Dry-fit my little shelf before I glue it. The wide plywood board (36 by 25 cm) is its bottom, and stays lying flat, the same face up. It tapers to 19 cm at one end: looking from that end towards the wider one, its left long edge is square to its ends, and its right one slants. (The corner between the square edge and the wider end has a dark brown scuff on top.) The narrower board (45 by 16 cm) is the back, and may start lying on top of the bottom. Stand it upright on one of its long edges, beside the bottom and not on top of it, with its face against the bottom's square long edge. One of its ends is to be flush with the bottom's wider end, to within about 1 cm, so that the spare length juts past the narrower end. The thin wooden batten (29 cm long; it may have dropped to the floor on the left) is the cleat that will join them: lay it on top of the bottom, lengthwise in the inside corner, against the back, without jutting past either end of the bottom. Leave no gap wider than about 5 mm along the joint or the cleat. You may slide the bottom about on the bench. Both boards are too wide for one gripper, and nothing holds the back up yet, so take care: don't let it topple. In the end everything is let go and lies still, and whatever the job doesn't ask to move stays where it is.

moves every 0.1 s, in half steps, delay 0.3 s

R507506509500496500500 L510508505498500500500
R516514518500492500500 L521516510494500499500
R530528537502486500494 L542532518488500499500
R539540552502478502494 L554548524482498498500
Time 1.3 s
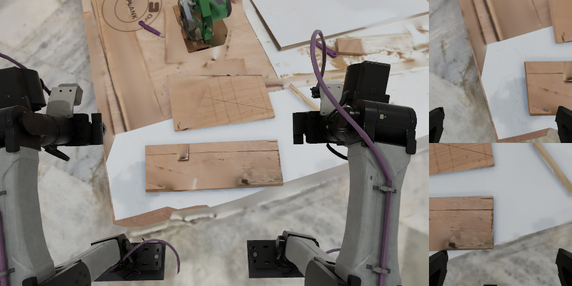C567 R559637320499590543600499504090 L421637319497589545600501504090

R529536549502476502500 L544546521482494500500
R529534555504472502494 L542548520482490500500
R530534559506468503494 L544548523482490502500
R535538566508466505500 L554552526480490502500
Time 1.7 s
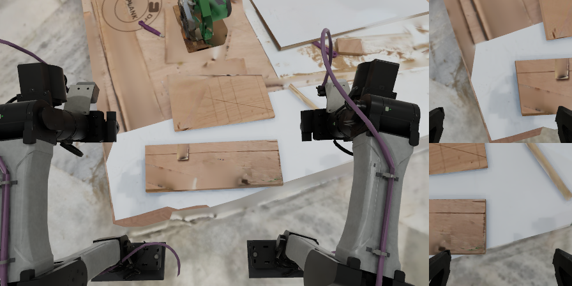C567 R566642325498591542600499507085 L429641322500592540600500500090

R529528553508472505500 L542544520482492502500
R526522557510470503493 L540542520484490502500
R530516561512468503493 L544536523486490503500
R539522570512466503500 L553540528484490502500
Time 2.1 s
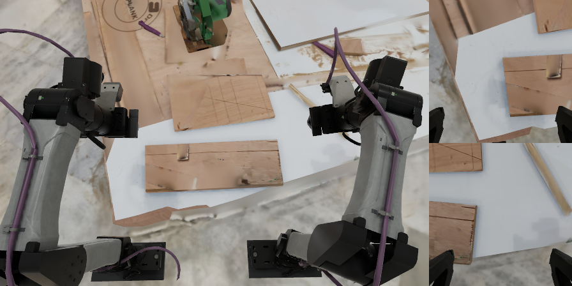C567 R572650332493591540599501517079 L439649326500595531600500500090

R531520555510472503500 L544530525488492501500
R527522553510472503494 L542532524486492501500
R528518557510470503494 L546530525486492501500
R537522568510468503500 L557538528482494502500
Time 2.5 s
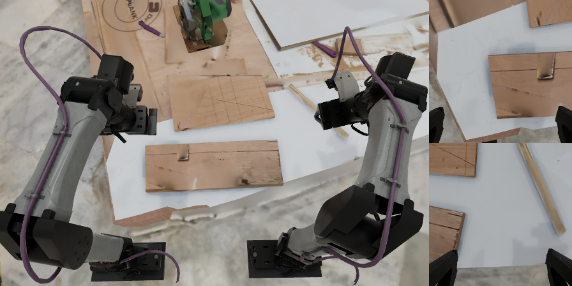C567 R579655341487591540596501528073 L447656330499598521600500501090

R531522553508474505500 L549534517484494502500
R527528547505472507493 L547536513482494502500
R527528549505470507493 L547534513480492502500
R534530560507468507500 L556540520478494502500
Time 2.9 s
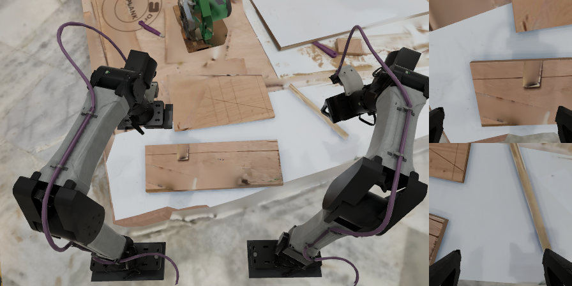C567 R586660350483590540592500539068 L456663335500599515600500501090

R522530540503474508500 L545538509478496500500
R513540529501476508495 L548542501476496500500
R507540527499478510495 L548540501476494500500
R512546537501476510500 L559546510474496499500
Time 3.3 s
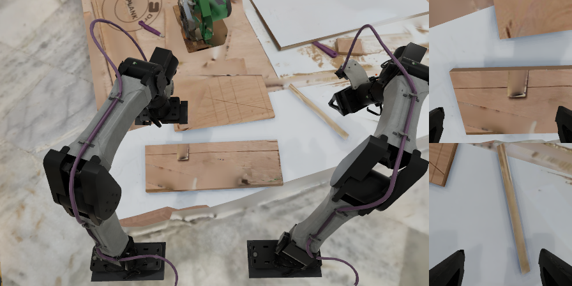C567 R594665359479588542587498549061 L465669341499600509600501502090

R505540529501482510500 L544540498476496502500
R496554518499484510500 L541550490476496502500
R489560513499488510500 L535554488478496504500
R488566519499488510500 L541558494480496502500
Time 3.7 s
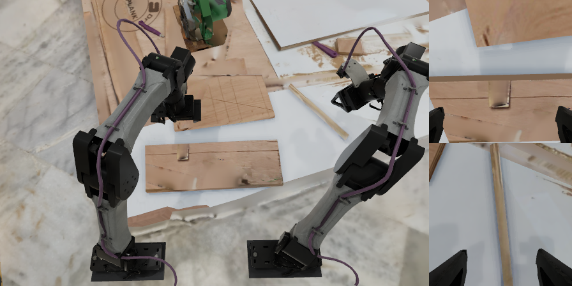C567 R598672366475588540582497557057 L473676345500600501600500503090

R486578519499490510494 L537566492482496502500
R483578512497492510494 L526562487484496502500
R479566508499494510500 L517550488490496501500
R479550510501496508500 L513544489492496501500
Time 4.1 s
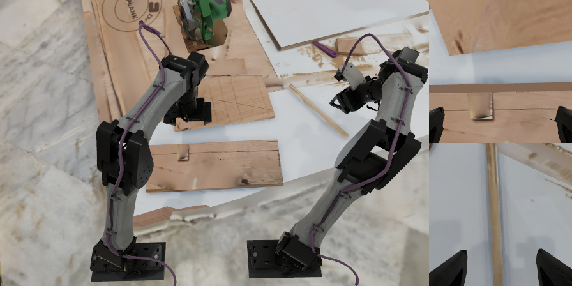C567 R599679368473588539580498560056 L480684347500600494600501503090

R479540512501496508500 L509542487490498503500
R477536510499496508500 L508540485490498503500
R477532508499496510500 L504540482490498503500
R476534502497496510500 L502536482490498503500
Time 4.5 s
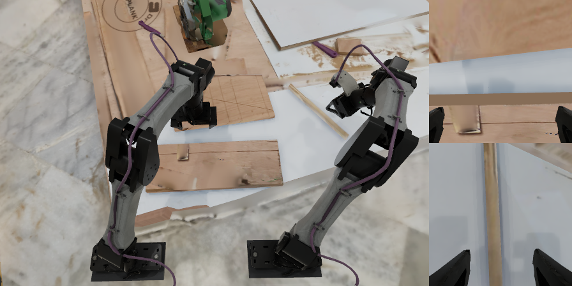C567 R600688369472588538579499561052 L484690347500600493600500504090

R476538500495496512500 L502534482490498503500
R476538500495496512500 L504534484489498505500
R476534500495496512500 L502534480489498505500
R474528499497496512500 L500530480487498505500
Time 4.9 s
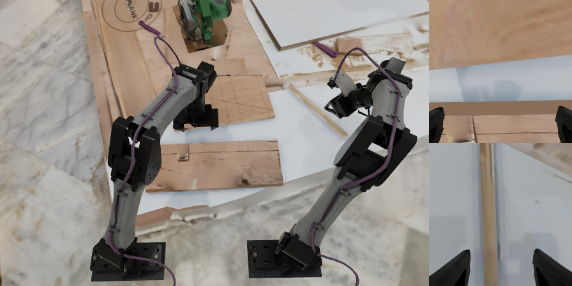C567 R599690370473588540579497561052 L485694347501600493600500504090

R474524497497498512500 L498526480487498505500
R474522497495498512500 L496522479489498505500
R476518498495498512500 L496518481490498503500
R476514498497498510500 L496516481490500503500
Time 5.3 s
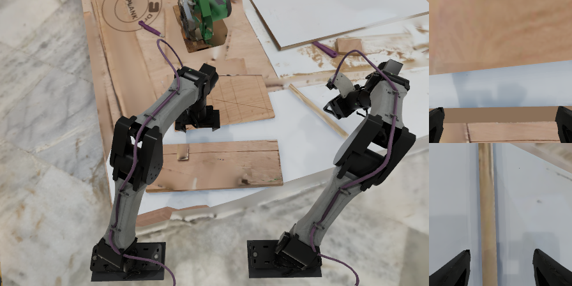C567 R599692371473588539579497561052 L486696347501600493600500504090

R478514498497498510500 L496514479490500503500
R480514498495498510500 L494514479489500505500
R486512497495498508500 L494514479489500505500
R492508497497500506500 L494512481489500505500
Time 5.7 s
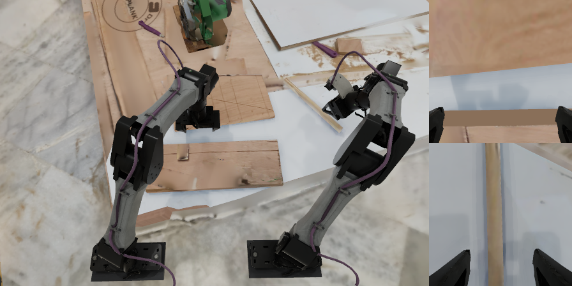C567 R598693371472588539579497562052 L486697348501600493600500504090

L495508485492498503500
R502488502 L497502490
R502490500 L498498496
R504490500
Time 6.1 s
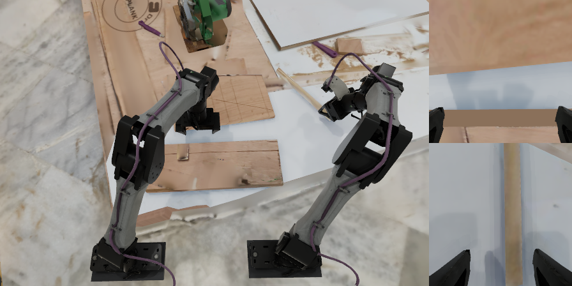C567 R596696370468587537578502562052 L485699346499599490600501504090

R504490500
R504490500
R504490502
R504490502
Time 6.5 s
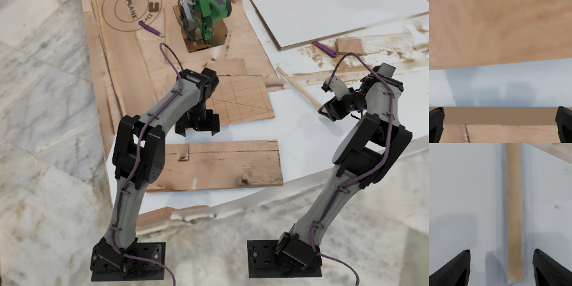C567 R596696370468587537578502562052 L485699345499599488600502505090

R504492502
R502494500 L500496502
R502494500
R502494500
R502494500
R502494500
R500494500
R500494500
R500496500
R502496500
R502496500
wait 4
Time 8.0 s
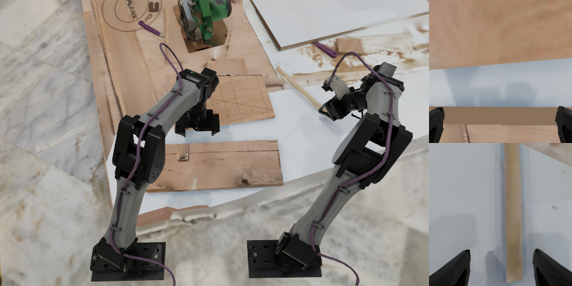C567 R596695371468587538578502562052 L485699345499599488600502505090

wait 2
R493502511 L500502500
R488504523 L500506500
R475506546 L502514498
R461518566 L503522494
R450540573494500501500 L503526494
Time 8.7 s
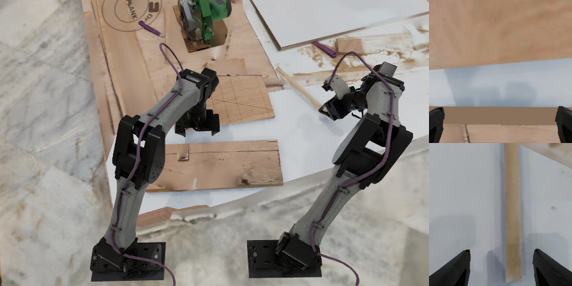C567 R596694371469587538578501562052 L485699345499599488600502505090

R447568567485502505500 L505526494
R460588540481504506495 L509516493506502497500
R475592524481506504495 L509508491506502497500
R489590507483506504492 L513496487508500497500
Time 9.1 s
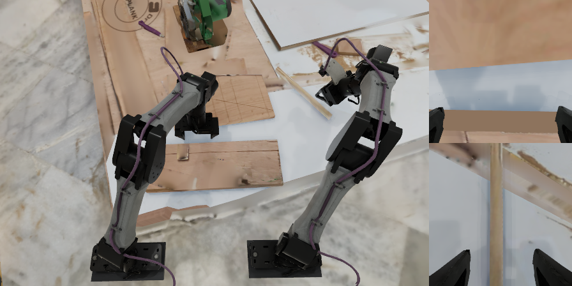C567 R591688383470584544577494564052 L484702343497599485600503505090

R495586506488506503494 L516490486511498495500
R498580504490504501492 L519492476508496497500
R497578506492502499495 L521492468504496498500
R494580501490502499495 L526494464502494498500
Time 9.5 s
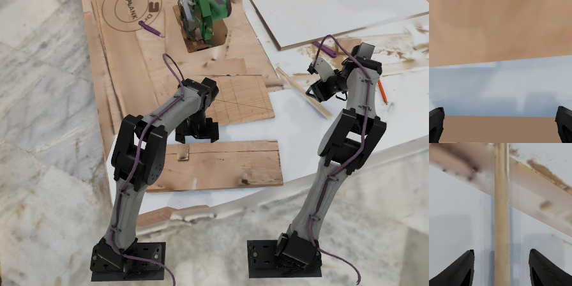C567 R586695388468586541578499563044 L484705340498599486600503504090

R492584499488500501500 L526496460502492498500
R490582495488500501500 L525496456500492498500
R492576495488500501500 L523494456500490498500
R494566495490500501500 L524494458500490498500
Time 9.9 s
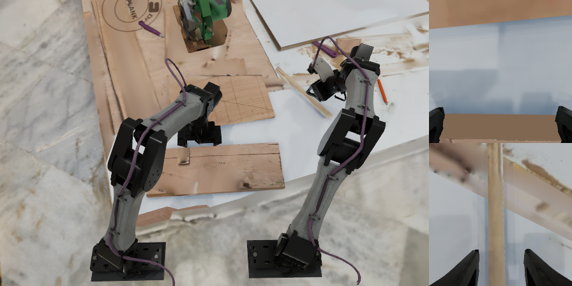C567 R587696389469585542578498562036 L487705336498599488600503506090

R496562496490502501500 L524496458500490498500
R494562495490502501500 L524496460500490498500
R495562493490500501500 L522496462500492496500
R495558491490500501500 L519496468500492496500
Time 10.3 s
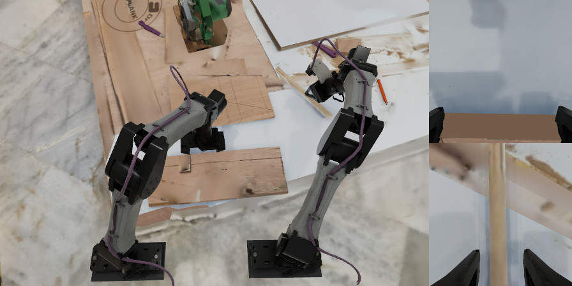C567 R586698389469586541578498562036 L489705330498599488599503510090

R495542491492500501500 L515496471500494496500
R498518496 L515496475500494498500
L515496475500494498500
L515496475
